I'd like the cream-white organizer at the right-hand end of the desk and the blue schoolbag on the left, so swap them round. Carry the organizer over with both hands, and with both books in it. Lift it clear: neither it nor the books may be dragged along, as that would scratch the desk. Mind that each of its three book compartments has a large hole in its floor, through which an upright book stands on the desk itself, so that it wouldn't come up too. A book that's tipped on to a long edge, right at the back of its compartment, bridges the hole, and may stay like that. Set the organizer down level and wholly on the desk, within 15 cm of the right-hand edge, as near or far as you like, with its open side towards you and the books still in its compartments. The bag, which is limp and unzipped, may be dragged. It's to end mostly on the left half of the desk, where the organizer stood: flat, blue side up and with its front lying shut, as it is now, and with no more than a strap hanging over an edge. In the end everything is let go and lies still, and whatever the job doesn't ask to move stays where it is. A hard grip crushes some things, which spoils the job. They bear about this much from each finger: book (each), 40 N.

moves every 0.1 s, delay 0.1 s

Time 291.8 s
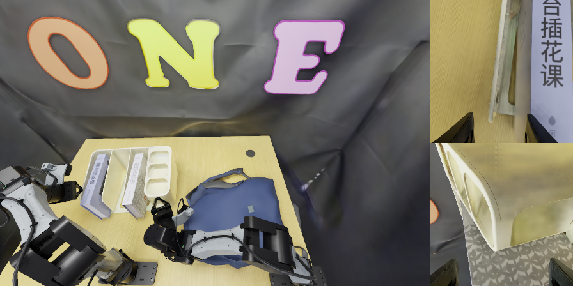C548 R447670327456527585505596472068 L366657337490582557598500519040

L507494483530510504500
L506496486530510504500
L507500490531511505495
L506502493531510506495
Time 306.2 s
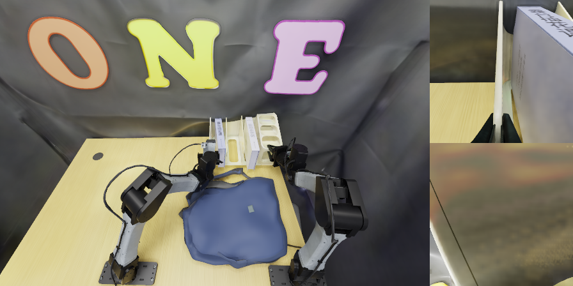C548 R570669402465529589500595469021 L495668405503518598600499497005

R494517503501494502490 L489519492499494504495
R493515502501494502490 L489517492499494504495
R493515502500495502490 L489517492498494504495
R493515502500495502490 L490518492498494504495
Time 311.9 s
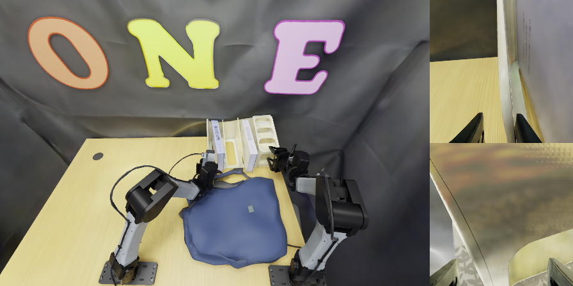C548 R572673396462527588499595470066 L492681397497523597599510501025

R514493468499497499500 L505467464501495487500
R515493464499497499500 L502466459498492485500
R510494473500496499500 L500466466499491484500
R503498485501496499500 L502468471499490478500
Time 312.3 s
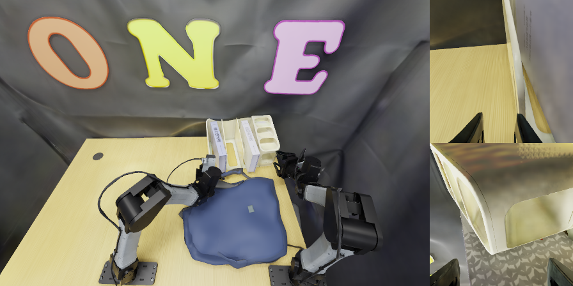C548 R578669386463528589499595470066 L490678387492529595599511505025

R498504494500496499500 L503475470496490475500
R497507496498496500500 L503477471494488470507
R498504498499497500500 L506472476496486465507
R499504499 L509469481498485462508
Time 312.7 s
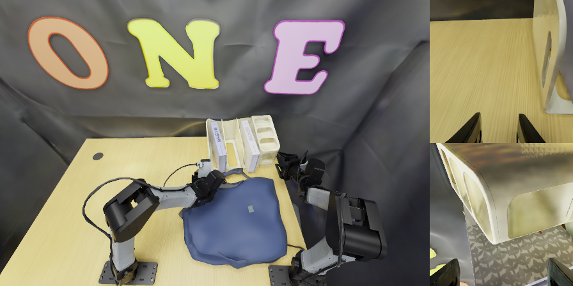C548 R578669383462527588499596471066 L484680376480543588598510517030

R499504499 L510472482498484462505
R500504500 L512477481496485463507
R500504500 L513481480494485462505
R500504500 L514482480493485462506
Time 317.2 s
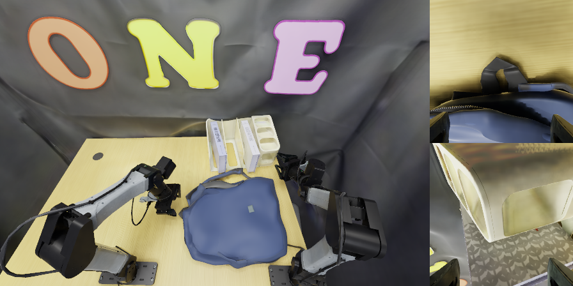C548 R578670383460528587500595470066 L461684332530595496512501599077

L509527500
L506530498496499502500
L505530499497499502500
L505529499497499502500
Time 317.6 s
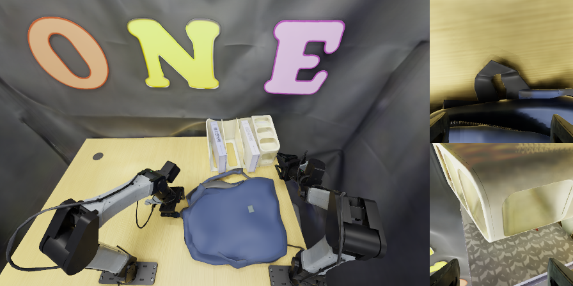C548 R578670383460528587500595470066 L464690332531595497513499599077

L504526498497499502500
L503522499498499502500
L502520498498499502500
L501518498498499502500
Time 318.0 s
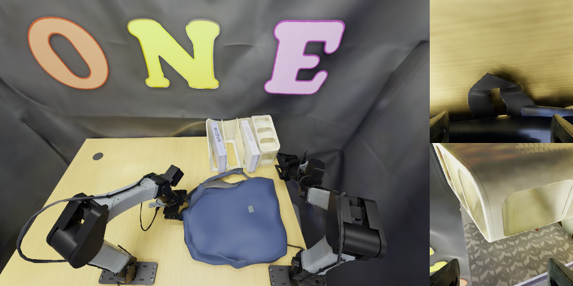C548 R578670383460528587500595470066 L466696332531595497512499599077

L500515499498499502500
L500515499498500502500
L501516499498500502500
L501517499498500502500
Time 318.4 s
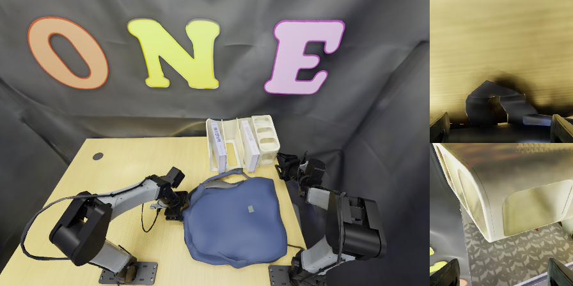C548 R578670383460528587500595470066 L467699332531595497512499599077

L500515499498500502500
L499511499498500502492
L499509499498500502492
L499509499
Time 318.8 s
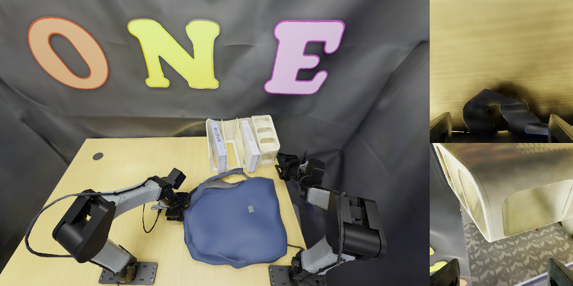C548 R578670383460528587500595470066 L468700332531595496512500599072

L499509499
L499508499
L499506500
L499504501500500501460
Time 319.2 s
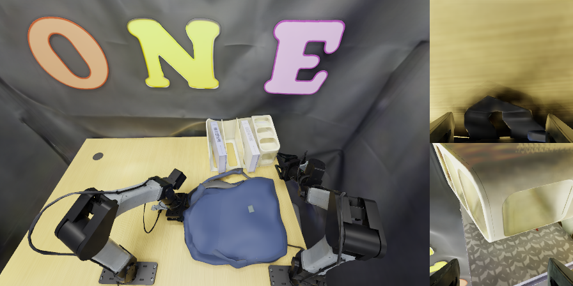C548 R578670383460528587500595470066 L467702331530595495512501599070

L499503501500500501460
L499502500500500501460
L499502500500500501460
L499502500500500501460
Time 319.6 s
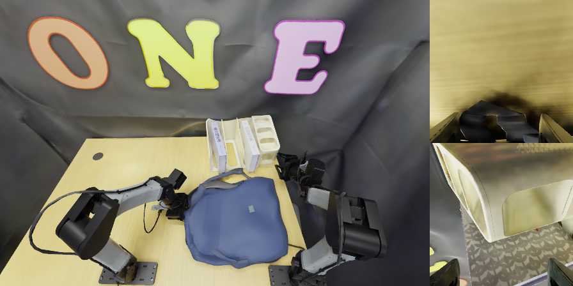C548 R578670383460528587500595470066 L468702332530595495512501599060

L499502499
L499502499
L500502499
L500502499
L500502499
L499502499
L499502499
L499502499
L499502499
L499502499
L499502499
L499502499
L500498500
L500494500
L497493504500501501490
L495493509500503501490
L492493513501504501490
L489493515502506500490
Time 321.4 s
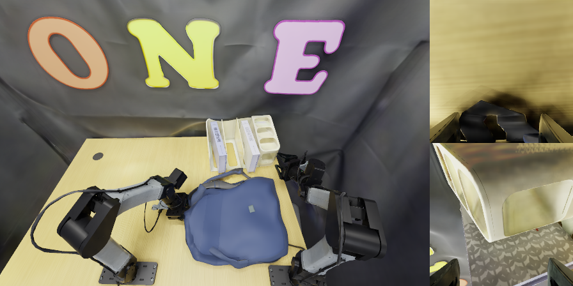C548 R578670383460528587500595470066 L468702332529595494512502599060

L486493516502507500490
L484494515502507500490
L483494514502507500490
L482493513502507500490
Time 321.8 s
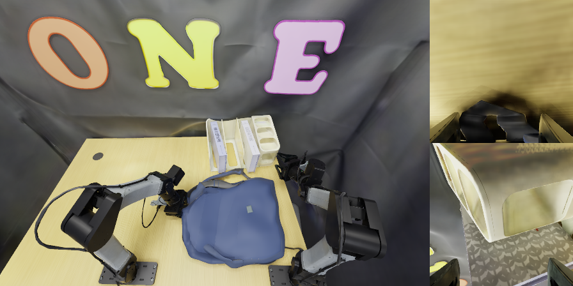C548 R578670383460528587500595470066 L465702335529595493518502598060

L481493512502507501490
L481493512502508501490
L481494511502508500490
L480494510502508500490
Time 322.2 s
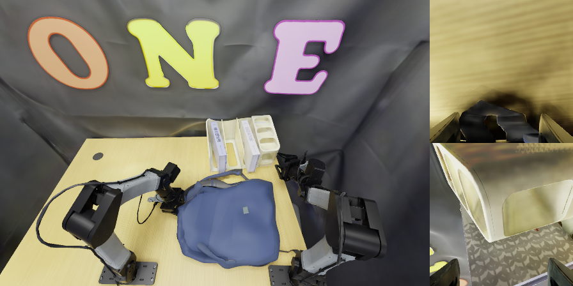C548 R578670383460528587500595470066 L460702337528596491523503597060

L479494508502508501490
L479493507502508501490
L479494506502508501490
L478494506502507501490
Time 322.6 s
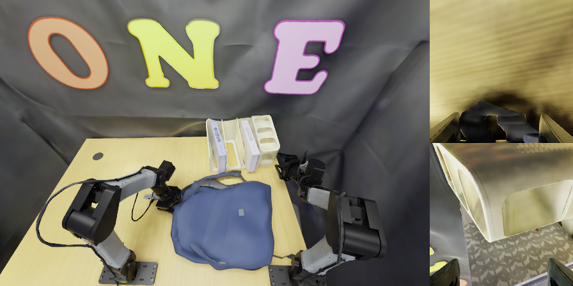C548 R578670383460528587500595470066 L456702339528596489528503596060

L479494509502508501490
L480494512502509501490
L482494516503511502490
L483494518503511502490
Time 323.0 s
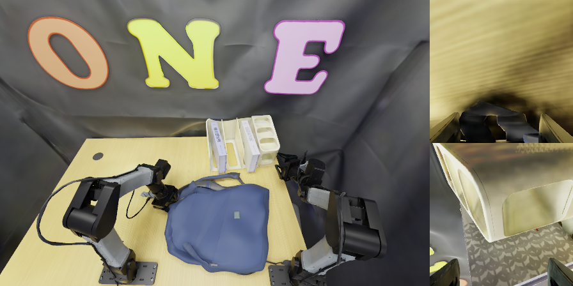C548 R578670383460528587500595470066 L451702340527595487533503594060

L483494520504513502490
L482494522504514502490
L482494522504515503490
L483494520504514503490
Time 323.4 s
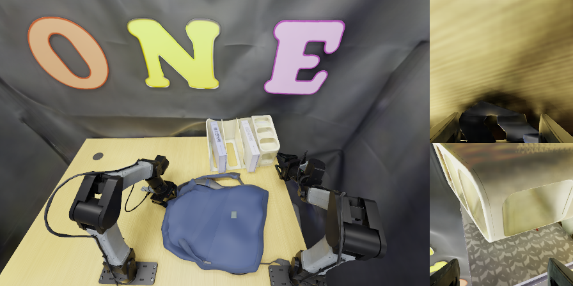C548 R578670383460528587500595470066 L449702345527595485540503592060

L484494517504513503490
L485494514504512503490
L486494514504511503490
L486494514504510502490
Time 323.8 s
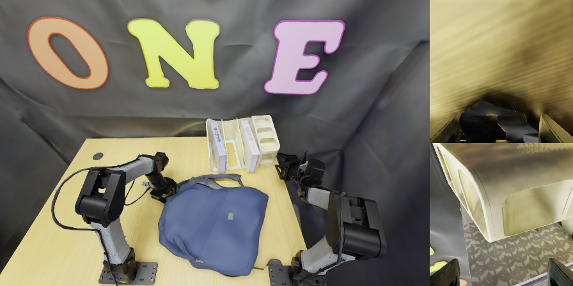C548 R578670383460528587500595470066 L448702349525595483547503588060

L486494514504510502490
L486493514504509502490
L487493511503507503490
L488493509503505503490
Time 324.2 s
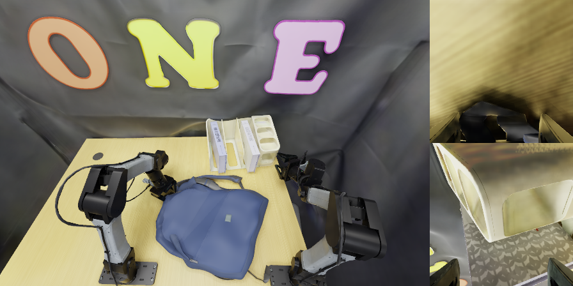C548 R578670383460528587500595470066 L447702352524596483552502585060

L489493508503504502490
L489493507503503502490
L489493507503503502490
L489493507503503502490
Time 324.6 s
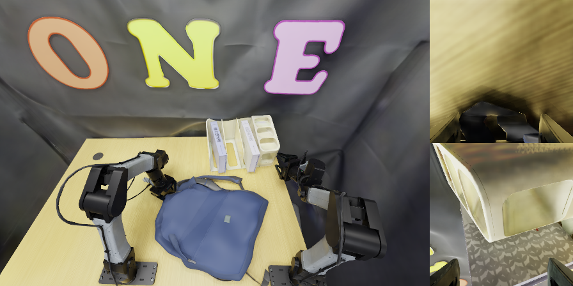C548 R578670383460528587500595470066 L446702352523596482554502584060

L491494507503502502490
L495495506
L498496504
L500497502
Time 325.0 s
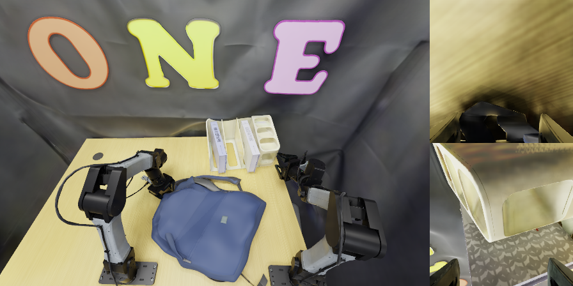C548 R578670383460528587500595470066 L444701353521596483556502583060

L500497502
L501497501
L501497501
L501498501
L501498501
L501498501
L501498501
L501498501
L501498501
L501498501
L496498507501502500490
L492498514501505500490
L488499520501508500490
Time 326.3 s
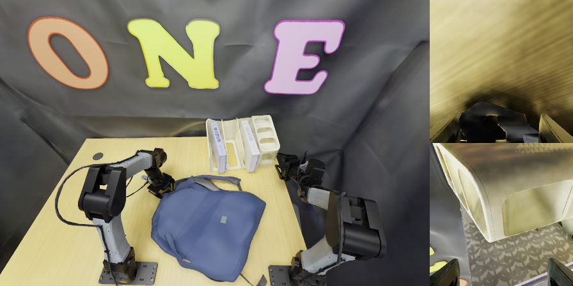C548 R578670383460528587500595470066 L443700354521597484556502583060

L486505521500509501490
L485510519499511501490
L485510518499512501490
L484510519499513501490
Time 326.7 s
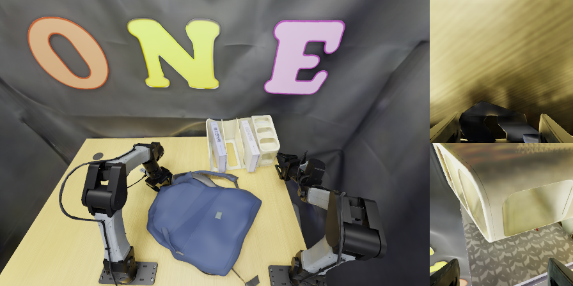C548 R578670383460528587500595470066 L439698362520597485561500580060

L484510521499514501490
L482511522499514501490
L480511522499514501490
L475511519499512501490
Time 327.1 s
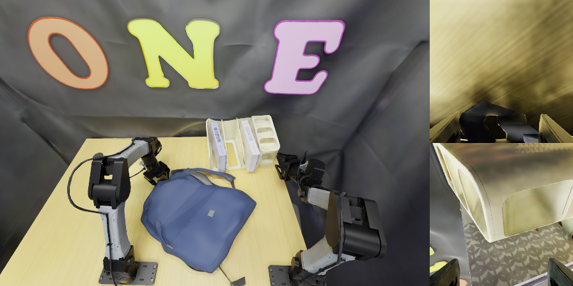C548 R578670383460528587500595470066 L435698369518597484567500574060

L471511517500510501490
L468511510499507501490
L466512504499504501490
L466512498499501501490
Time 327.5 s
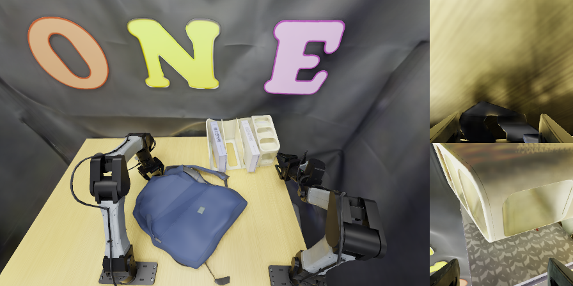C548 R578670383460528587500595470066 L425697375516597485570500571060

L467512494498499501490
L469512491498498501490
L472512488498497500490
L475511485498496500490
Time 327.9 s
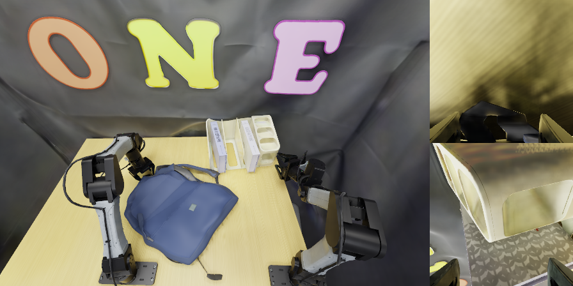C548 R578670383460528587500595470066 L414698375516598486566500575060

L477509485498495500490
L478505486500495501490
L478501487501495501490
L478499486501494501490
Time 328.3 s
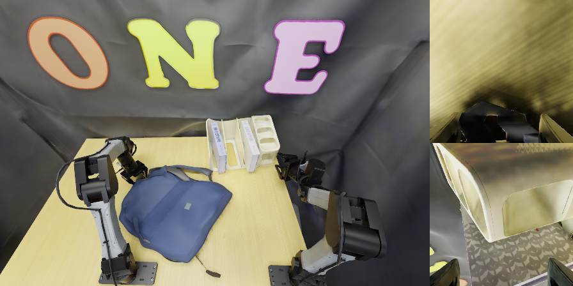C548 R578670383460528587500595470066 L406701371517597485560502580060

L478499487501494501490
L475500484501492501490
L473500482500490501490
L468500479500488501490
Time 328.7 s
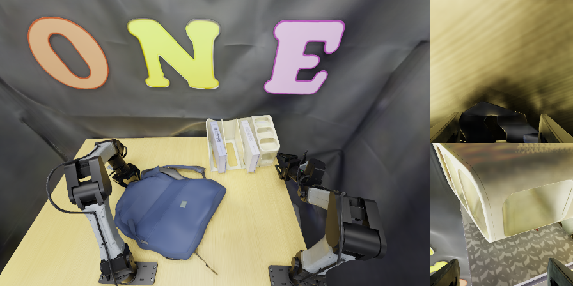C548 R578670383460528587500595470066 L397700367518598487552502585060

L465500479500488501490
L470500481500489501490
L469500482500490501490
L468501481500491500490
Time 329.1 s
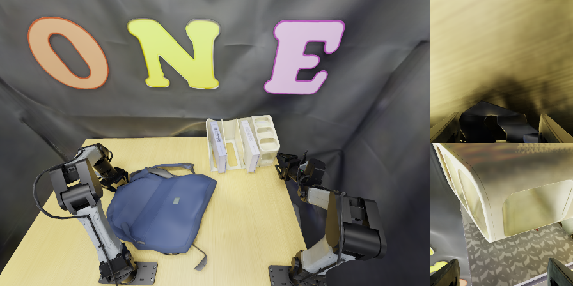C548 R578670383460528587500595470066 L385700362519598490540502592060

L468501482500492500490
L466501482500492500490
L464501485501493501490
L465501488501495501490
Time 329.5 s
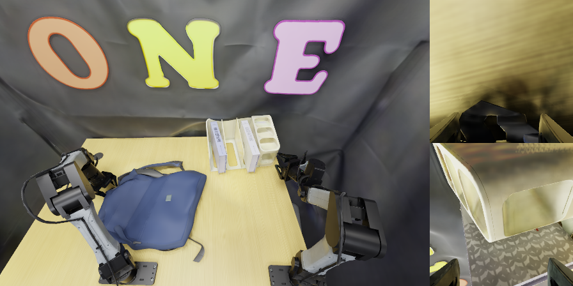C548 R578670383460528587500595470066 L374700356519598492529502596060

L463503489500495500490
L463507488499495499490
L465511489499495498490
L465513487499495498490
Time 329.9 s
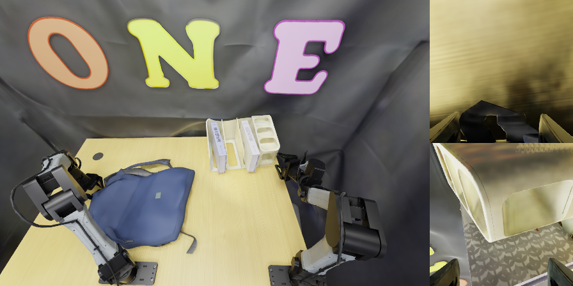C548 R578670383460528587500595470066 L360697352518598496519501598060

L463512488499495498490
L465511489499495498490
L468512490500495498490
L473512492500496498490
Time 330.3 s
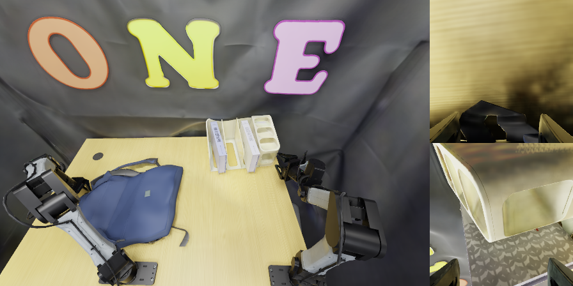C548 R578670383460528587500595470066 L348697348518598497511501599060

L477512494500497497490
L481512496500498497490
L487513498
L491513499500500498490
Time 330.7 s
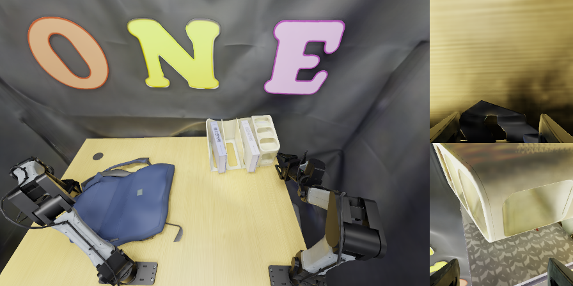C548 R578670383460528587500595470066 L339697345518598498505501600060

L492513500500500497490
L492513499
L492514499500499497490
L493514498
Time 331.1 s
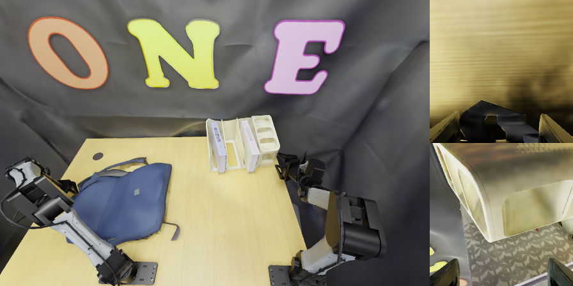C548 R578670383460528587500595470066 L336697345518598498504501600060

L493513499500499497490
L495513500
L497514501
L500514501
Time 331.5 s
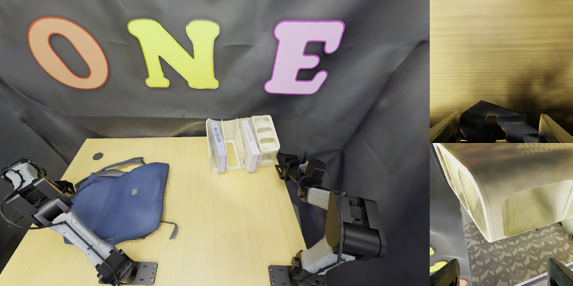C548 R578670383460528587500595470066 L333697344518598499502501600060

L501514502
L501513502
L501513502
L501512501
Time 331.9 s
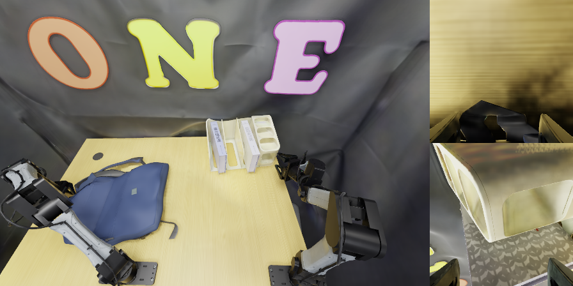C548 R578670383460528587500595470066 L333698344519598498502501600060

L501507500
L502504501
L502502501
L502502501
